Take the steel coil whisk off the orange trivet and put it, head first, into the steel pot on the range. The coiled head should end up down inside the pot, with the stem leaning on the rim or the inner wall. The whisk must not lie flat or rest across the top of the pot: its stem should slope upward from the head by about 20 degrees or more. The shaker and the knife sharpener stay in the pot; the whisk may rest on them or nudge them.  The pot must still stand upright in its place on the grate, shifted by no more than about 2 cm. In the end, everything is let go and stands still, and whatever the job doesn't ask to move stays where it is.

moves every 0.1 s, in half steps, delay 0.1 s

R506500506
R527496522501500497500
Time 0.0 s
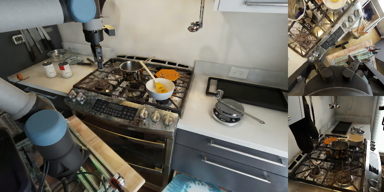C537 R447580418496600497541499409085

R554494547502500495500
R586494572504498492500
R612500597505498490500
R635508616506498487500
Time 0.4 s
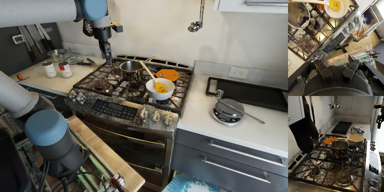C537 R460579429501600500542500409085

R654520633507498485500
R667536645507498485500
R675556655507498483500
R675576657507498483500
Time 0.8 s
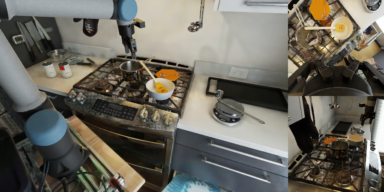C537 R486583451509599504542500409085

R670596655507498483500
R662612649507498485500
R650624639507498485500
R634632625507498485500
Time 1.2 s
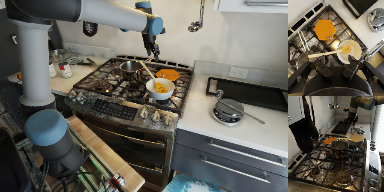C537 R516600479520598510543500410085

R613632607506498485500
R592626589504498488500
R570610569503498490500
R551586548504498494500
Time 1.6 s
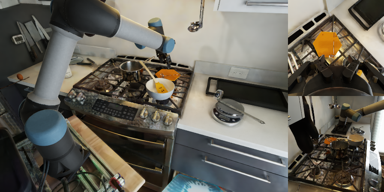C537 R537622498528595514544500410085

R529556530
R511528513
R501510504
R497504499
